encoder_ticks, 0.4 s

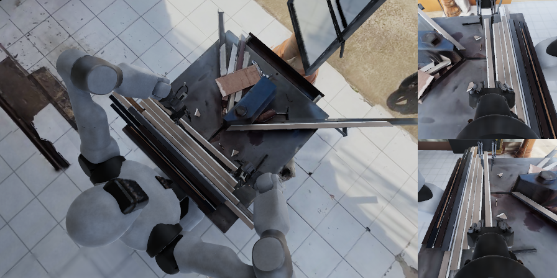R joints -104 -58 42 110 77 8 -38, 379 -120 41, -4 53 -85, 100 7 0, 45. L joints 93 72 -21 -120 -85 -18 26, 351 177 48, 3 -42 -91, -100 -7 0, 42. Camera 222 -126 1219, 13 15 -98, 74 -67 0
865,1383,2525,3304,2921,2144,1621,45,3103,2862,1806,681,1083,1843,2342,42

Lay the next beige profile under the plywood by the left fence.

861,1373,2536,3309,2930,2136,1628,44,3103,2862,1806,681,1083,1843,2342,42
